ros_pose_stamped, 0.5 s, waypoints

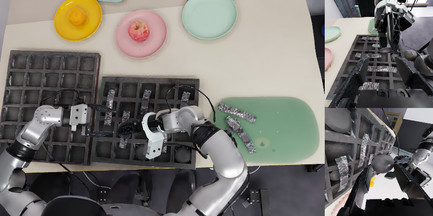R 255 18 130, -6 85 -52, -30 49 82, 48. L 274 65 144, -1 -88 -47, -100 1 1, 58. Camera 147 -203 867, 22 16 -96, 2 -99 -16
right_pose: {position: {x: 0.2551, y: 0.0183, z: 0.1304}, orientation: {x: -0.148, y: 0.860, z: 0.485, w: 0.049}}
right_gripper: {position: 0.0484}
left_pose: {position: {x: 0.2742, y: 0.0650, z: 0.1445}, orientation: {x: 0.606, y: -0.607, z: 0.360, w: 0.368}}
left_gripper: {position: 0.0581}

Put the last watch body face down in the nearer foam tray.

right_pose: {position: {x: 0.2162, y: 0.0982, z: 0.1037}, orientation: {x: -0.271, y: 0.932, z: 0.222, w: 0.092}}
right_gripper: {position: 0.0370}
left_pose: {position: {x: 0.2749, y: 0.1634, z: 0.1330}, orientation: {x: 0.668, y: -0.664, z: 0.234, w: 0.242}}
left_gripper: {position: 0.0582}
